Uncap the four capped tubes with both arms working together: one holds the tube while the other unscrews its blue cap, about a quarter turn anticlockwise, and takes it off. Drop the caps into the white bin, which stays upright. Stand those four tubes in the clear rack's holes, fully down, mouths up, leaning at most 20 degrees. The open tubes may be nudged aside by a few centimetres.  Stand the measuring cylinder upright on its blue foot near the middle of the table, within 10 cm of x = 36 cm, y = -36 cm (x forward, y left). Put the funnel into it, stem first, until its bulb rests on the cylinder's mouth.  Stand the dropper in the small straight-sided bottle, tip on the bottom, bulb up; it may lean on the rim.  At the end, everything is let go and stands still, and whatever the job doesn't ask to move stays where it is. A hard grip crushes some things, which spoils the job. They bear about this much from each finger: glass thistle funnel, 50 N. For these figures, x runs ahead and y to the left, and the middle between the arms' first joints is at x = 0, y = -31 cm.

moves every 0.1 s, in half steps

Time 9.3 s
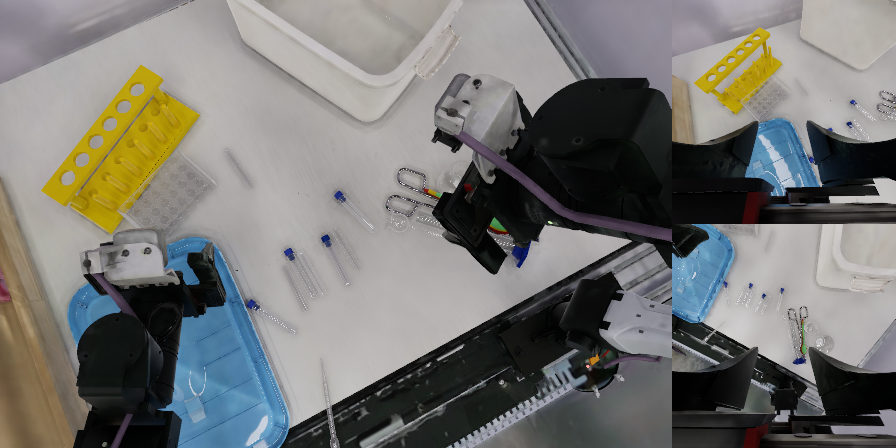C578 R534627284446577534553500585081 L449656277494539592600500507081

R482524510495502497460 L500500500500500500460
R467548518492506492460 L500500500500500500460
R464552521492506492461 L500500500500500500465
R456568524490508490488 L500500500500500500491
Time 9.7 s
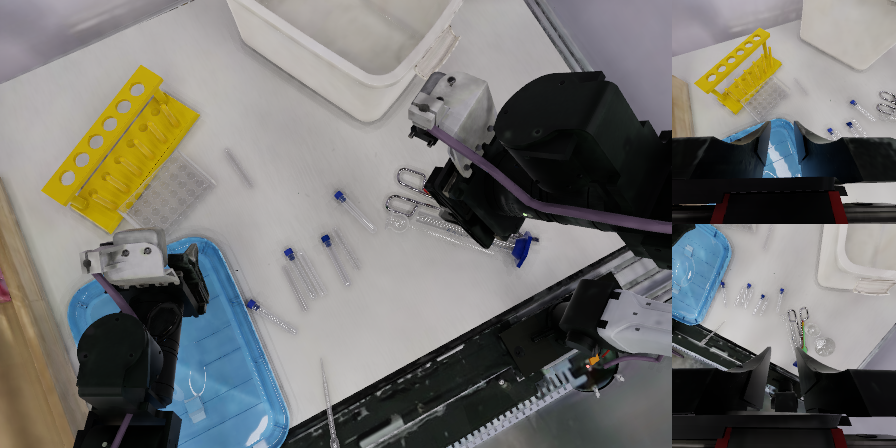C578 R531631286450580532553500585035 L449656277494539592600500507037

R456576524488510491492 L500500500500500500494
R452578525488514492500
R447582529488514492500
R446584531488516491500
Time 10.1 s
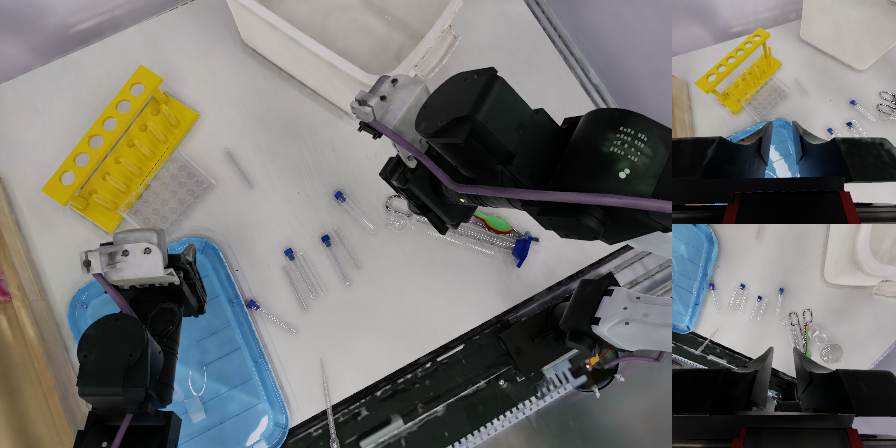C578 R524643290457586529557501582031 L449656277494539592600500507034

R446582531488516491500
R446580531490516490500
R443576529490516492500
R442570532490516494500
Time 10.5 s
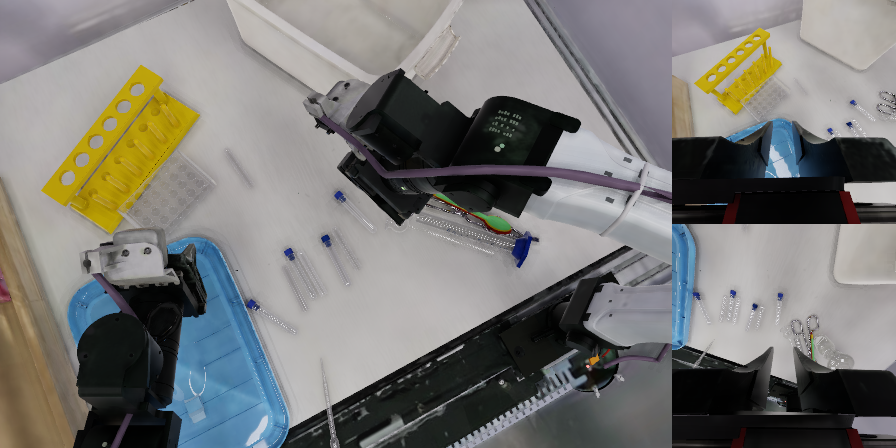C578 R516656294467591524561501579031 L449656277494539592600500507034

R440564532491516496500
R436558535491516496500
R439560537491516496500
R446562533490516494500
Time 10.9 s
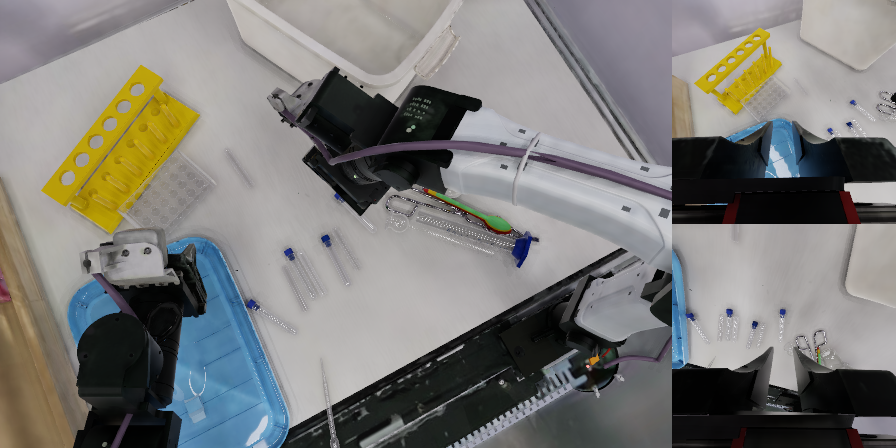C578 R507667299473594521565502576031 L449656277494539592600500507034

R457558526492514494500
R468550520493514495500
R473538516495512497500
R480526513496510499500
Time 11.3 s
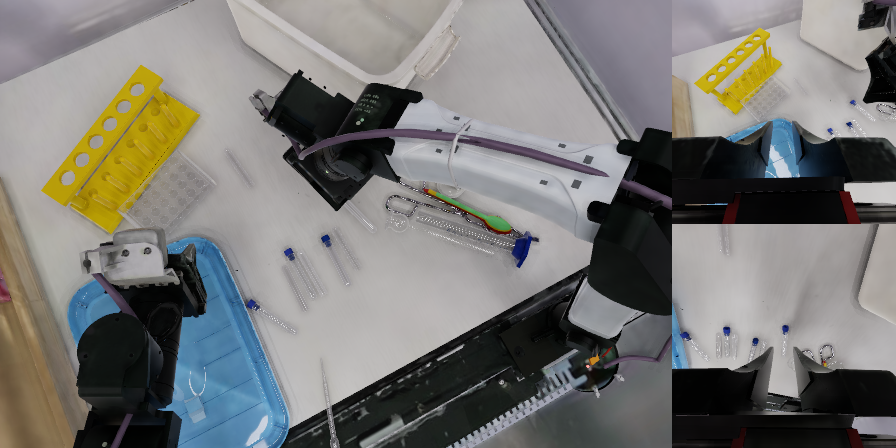C578 R502676301478596518568502573031 L449656277494539592600500507034

R486522509496510499500
R493522506495508497500
R497522503497508497500
R498522502497508497500
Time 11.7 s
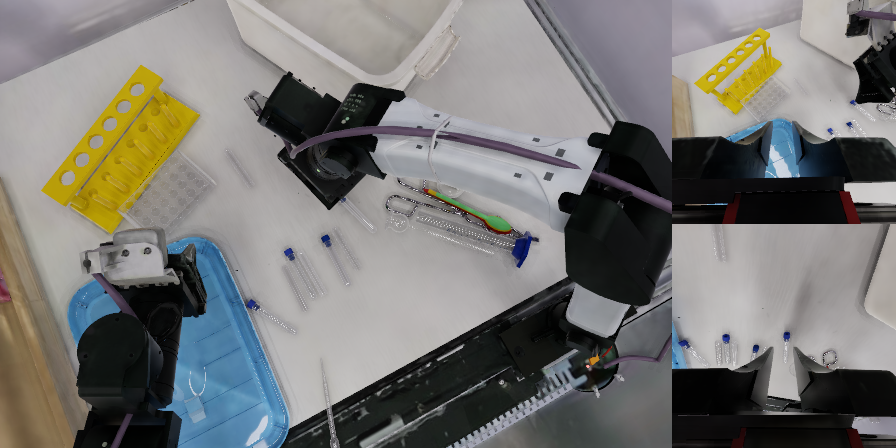C578 R501680302480596517569501572031 L449656277494539592600500507034

R498520502497508497500
R499520504498508498500
R499520504498506498500
R500512502498506498500
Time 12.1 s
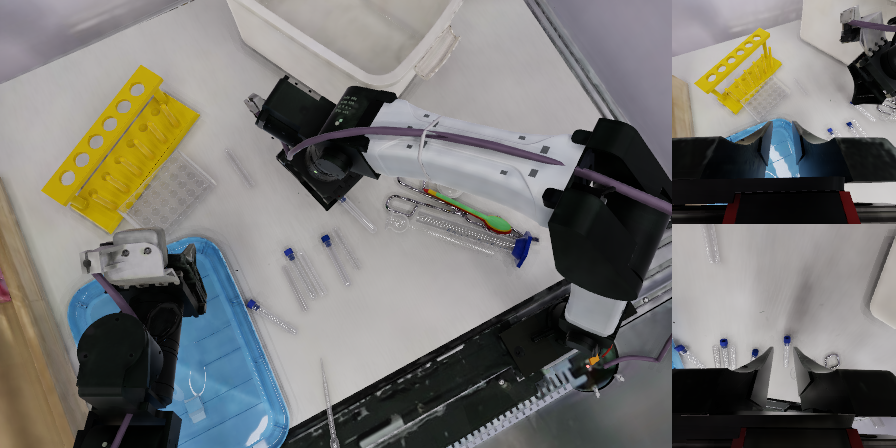C578 R500682302481597517570501572031 L449656277494539592600500507034

R500508502498506498500
R502504500498506498500
hold
R504502499
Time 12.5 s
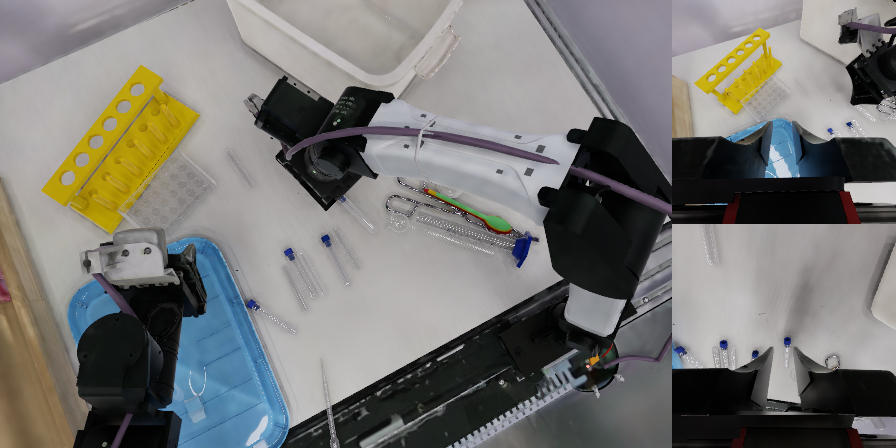C578 R500683303481597517570501571031 L449656277494539592600500507034

R504502501
R504502499
R504502499
R504502501
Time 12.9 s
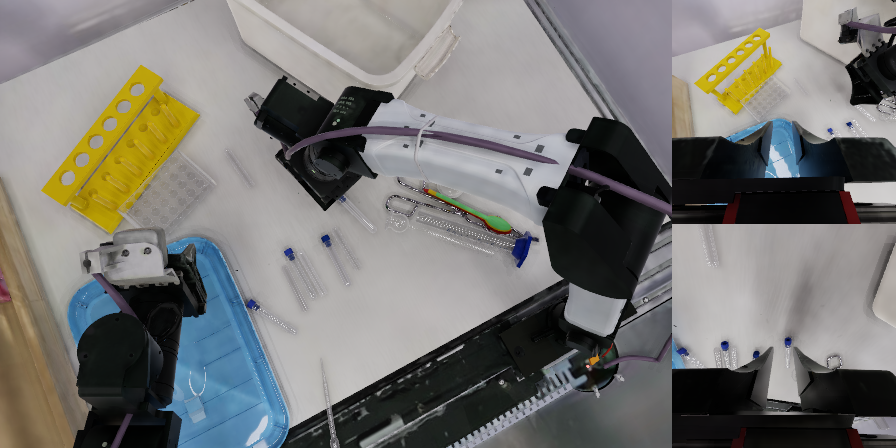C578 R500683302481597517571502570031 L449656277494539592600500507034

R504502501
R504502501
R506500501
R506500499
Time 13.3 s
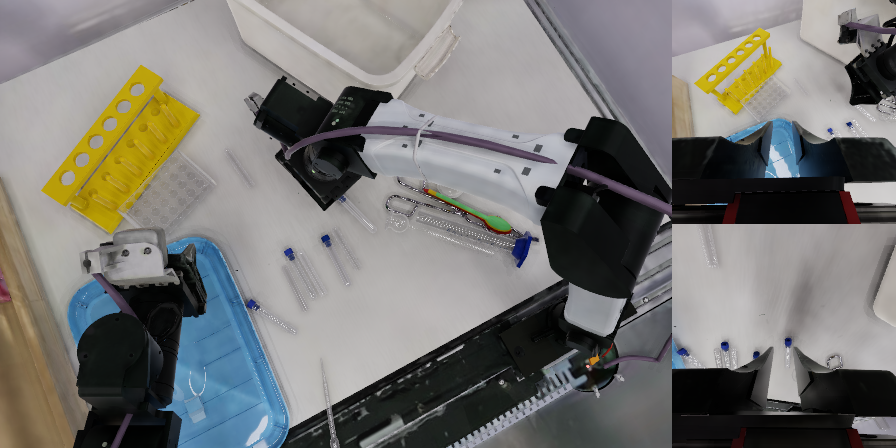C578 R500683302482597516571502570031 L449656278494539592600500507034

R506500501
R504500501
hold
hold
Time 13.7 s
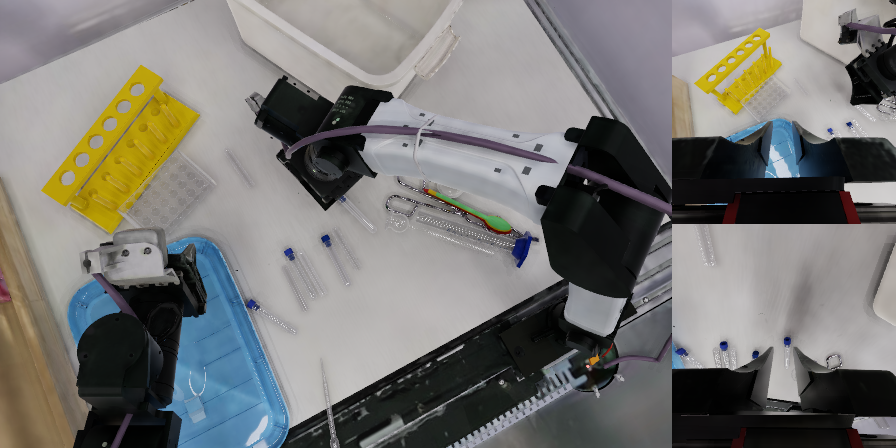C578 R500683302482597516572501570031 L449656278494539592600500507034

R507512503497500497500
R511522504497502495500
R513528505496502493500
R511524504497502495500
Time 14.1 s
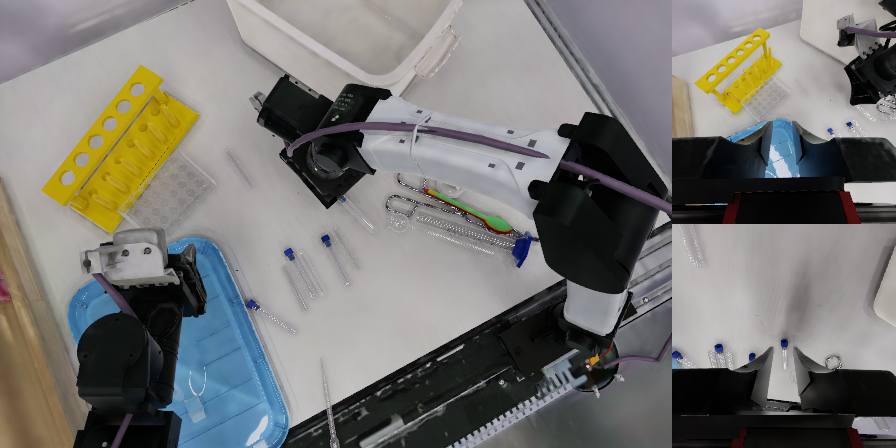C578 R501685303485598515573501569031 L449656278494539592600500507034

R506522501497500495500
R504522499
R502522498497500495500
R502524498
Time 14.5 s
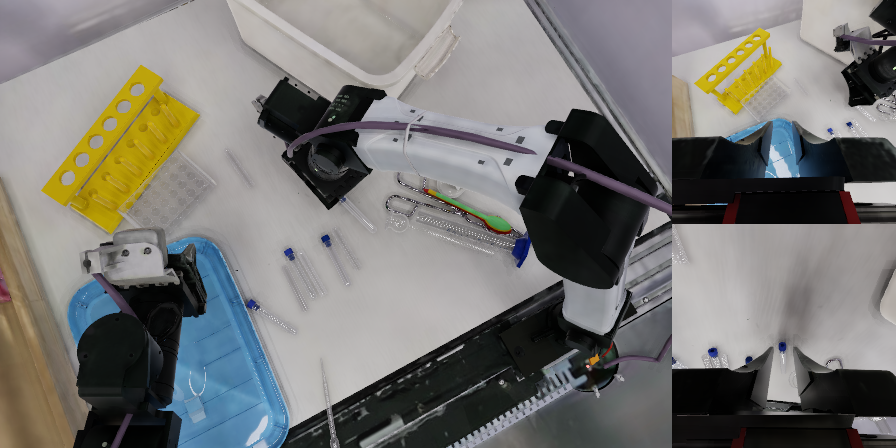C578 R502688303487598514573500568031 L449656278494539592600500507034

R500522500497498497500
R498520500497500497500
R496514501
R496508501
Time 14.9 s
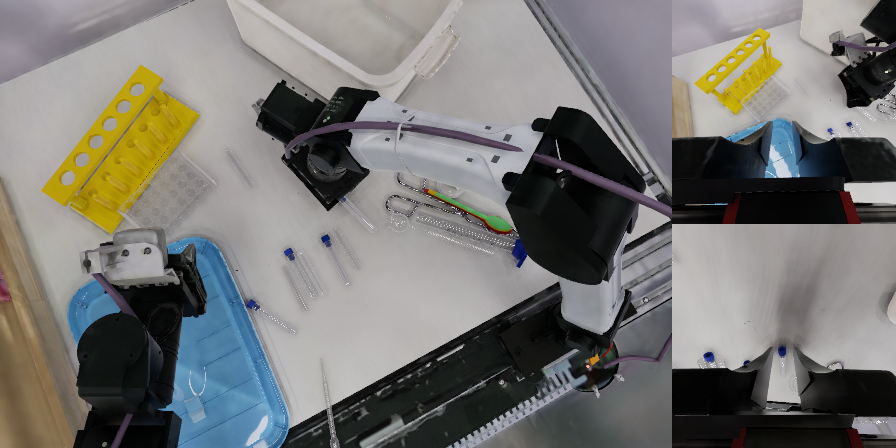C578 R502690303489599513573499568031 L449656278494539592600500507034

R498508500
R500508500
R500508500
R500508500
R500508500
R500508500
R500508500
R500506500
R500506500
R500506500
R500506500
R502504500500500500469 L505494493502508491500
R504500499500500500469 L511490487504516481500
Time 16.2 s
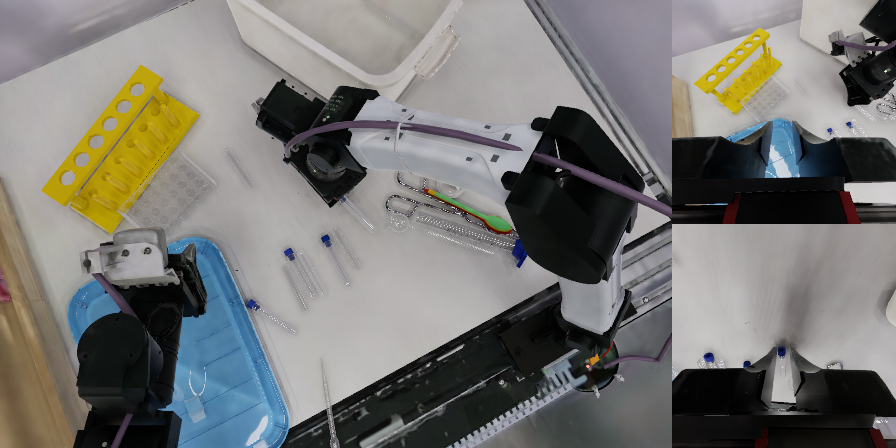C578 R502690304489599513573499568016 L449656278495538592600499506034

R503500497500500498480 L516484480506526472500
R503498495500500498490 L522480472506534462500
R501470494503498503490 L531486466505540458500
R496440493508498506490 L541494462500544455500
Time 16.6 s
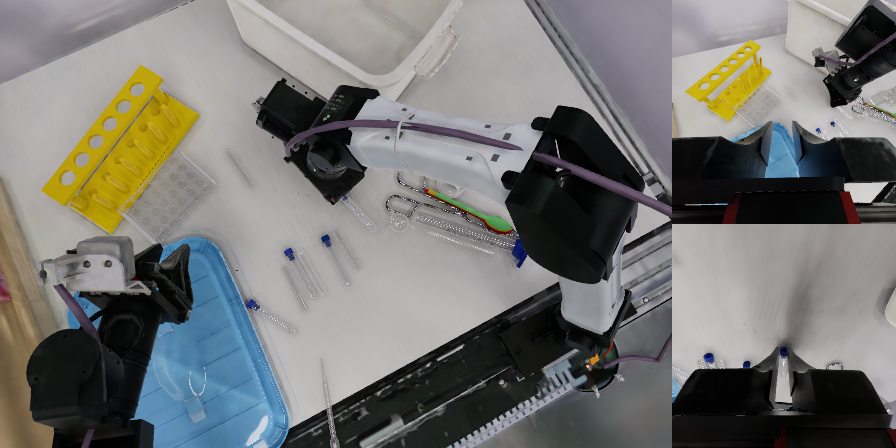C578 R502690304489599513573499568011 L449650277510532594599485495034

R496438493508498506490 L541508464498536466500
R483416481514496515490 L541510464497534468500
R467394471522496524490 L539510464497532470500
R453376464528494531490 L533504464499532469500
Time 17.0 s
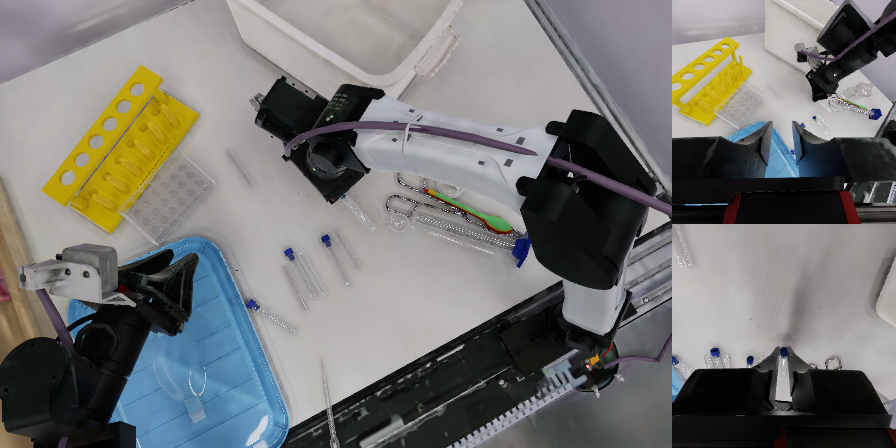C578 R502687304487598515573499568011 L452649274525529592595473483034

R459394464525494527490 L525506468499526476500
R457406463525496527490 L527508467498526474500
R459418462524498525490 L529508465498528474500
R453414457527500527490 L526510463497530470500
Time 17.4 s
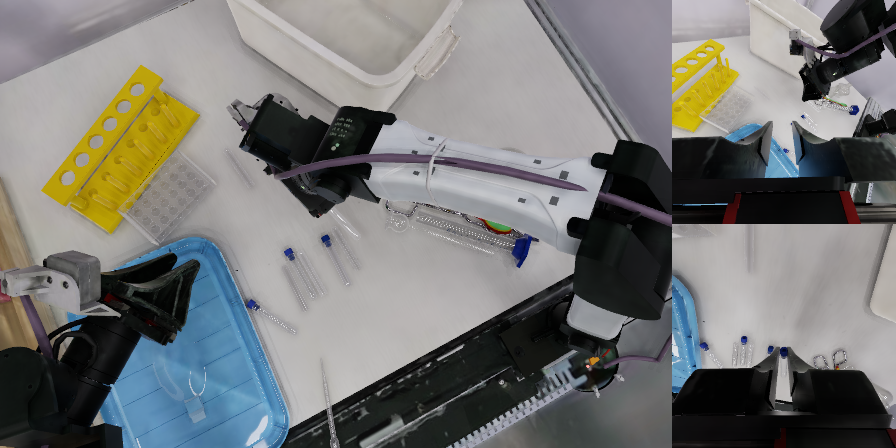C578 R494675297475593525570500571011 L454645272538522590589464472034

R459418466522500526490 L523514466496526474500
R453410464526498531490 L525516466496526472500
R451404466526500533490 L526512463496528472500
R446398463531500536490 L524510462497530470500
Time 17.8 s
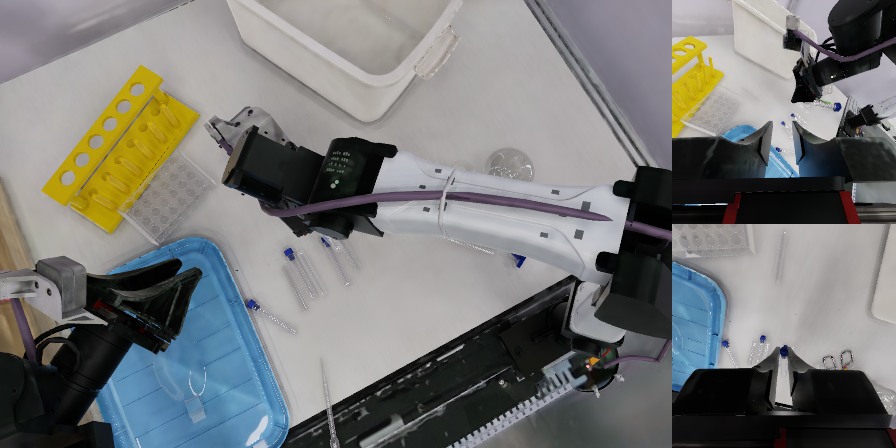C578 R487668292466588532568500573011 L455644270548516586581456463034

R456408469526500531490 L521510466496524474500
R453402466526498533490 L523510466496526474500
R452398470526500535490 L525506464496526474500
R446386469529500538490 L522506462495528470500
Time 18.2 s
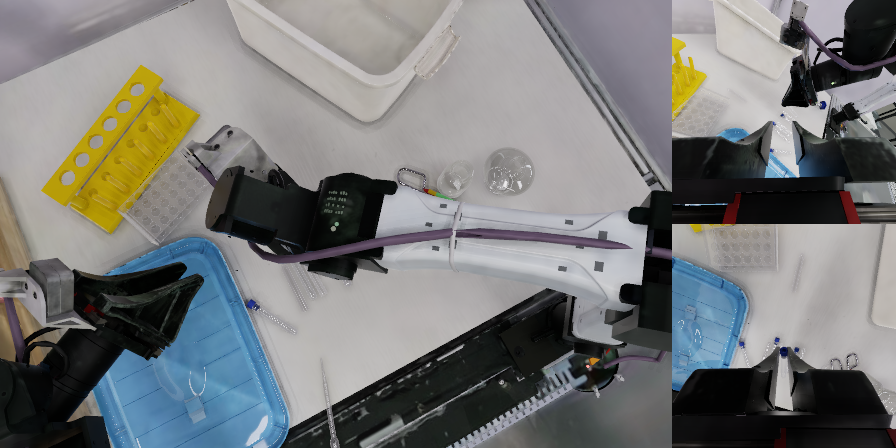C578 R481662286458582539566498575011 L457643268558509581573449454034

R453390476525502537490 L519510465494522475500
R448378471525500539490 L521510466495522477500
R444368472526500543490 L522506470496520481500
R437356467529500547490 L520506471495520479500
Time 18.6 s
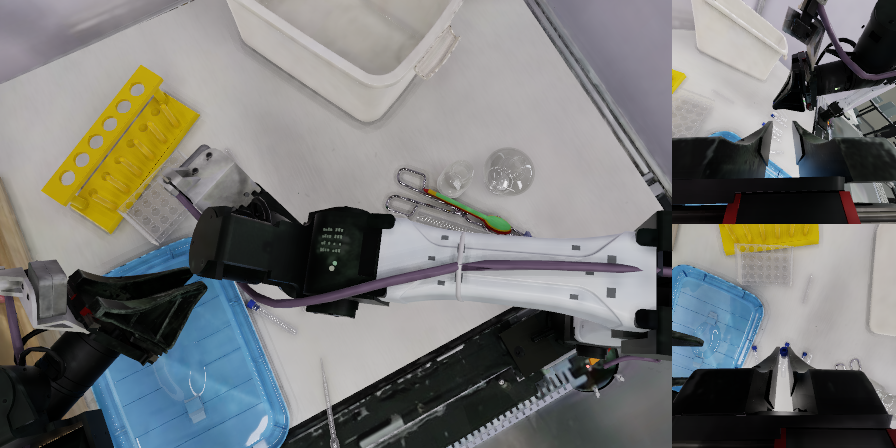C578 R474656281450574545564497577011 L459641266565503576564444447034

R451368476524502544490 L515510474494516483500
R452366470524500544490 L515512476494516481500
R455364473524500544490 L515510478494516481500
R465376481521500538490 L514512480494514483500
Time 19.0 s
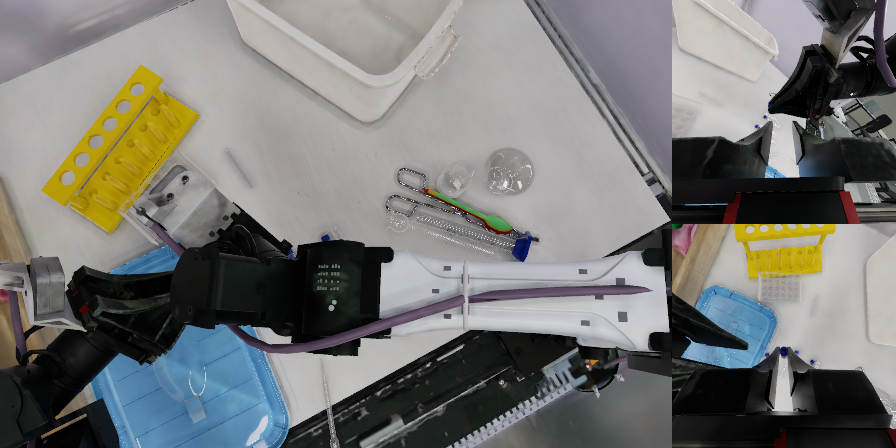C578 R467648276441563550563497577011 L461641266570497571556440443034

R475390491516502533490 L520510487493514485500
R488408494512502526490 L527506494494514485500
R495418497509502523490 L536508504493510489500
R497420497509500521490 L540508513494508491500
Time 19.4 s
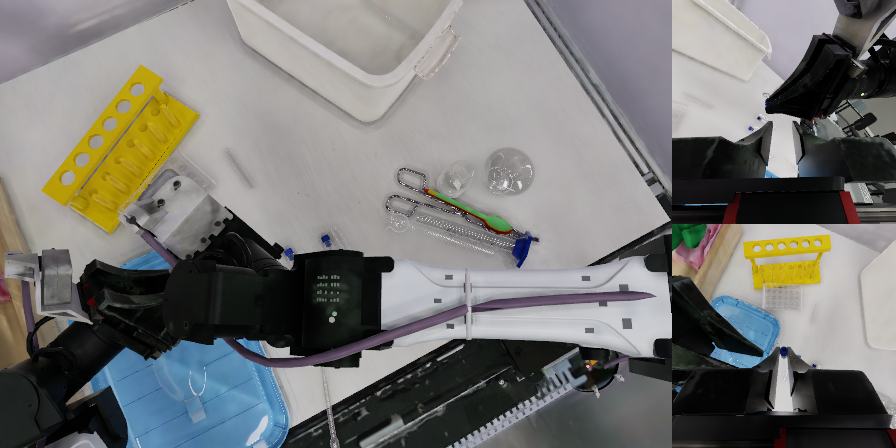C578 R465645276439559553564497577011 L464641266574494567549437440034

R497420497507500521490 L537502516495504495500
R497426495506500519490 L524500523495498495500
R497440495504500516490 L511504520493494495500
R497470497502500510490 L508510519491494496500
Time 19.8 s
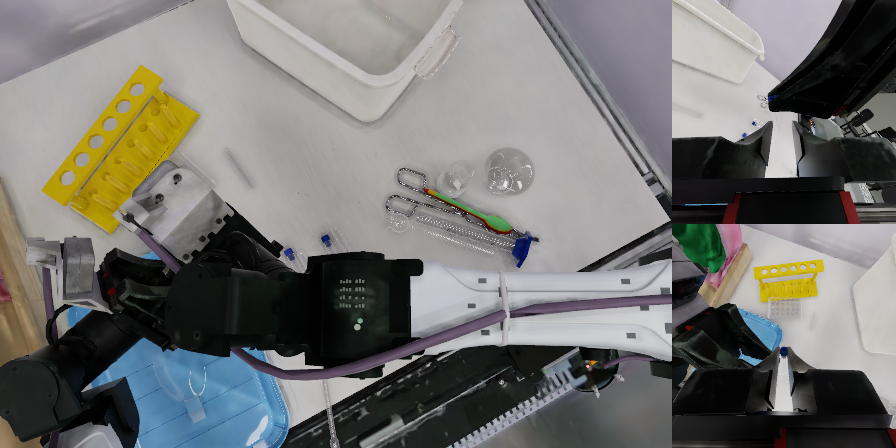C578 R465634276434551555564501577011 L469639269575492565548438438034

L508514517489496496500
R502522500 L510516518489496496500
R502526500498498492490 L510516518489496496500
R504526499498498492490 L510518518489496496500
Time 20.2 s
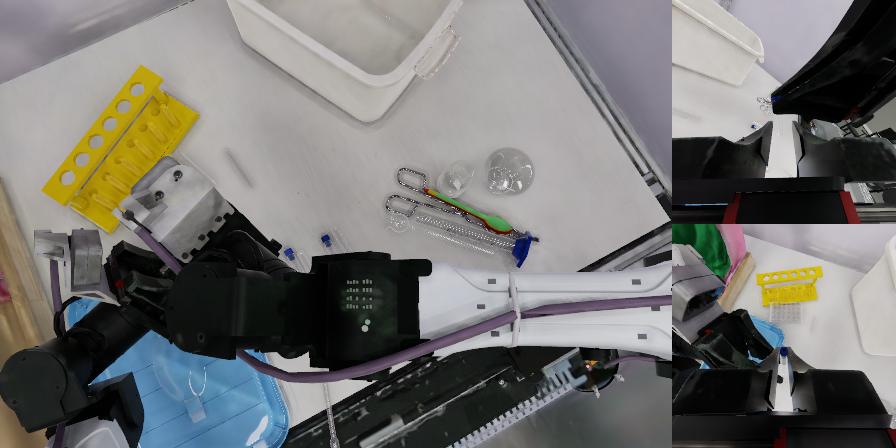C578 R464632276433550555564502577011 L471639271575492565547438438034

R504526499498498492490 L506518515489496496500
R503524497498498492490 L502518510489496496500
R502524498499498494490 L497518507489496498500
R502520498499498494490 L497518505489496498500
